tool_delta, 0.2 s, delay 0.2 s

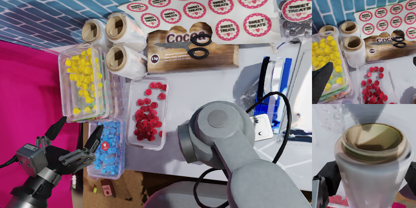R -166 668 -24, -28 96 -8, 27 0 -96, 72. L -395 436 18, 15 58 80, 98 -1 -18, 100. Camera 701, -45 89 9, 89 45 0

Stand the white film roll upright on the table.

R498488496495503485459
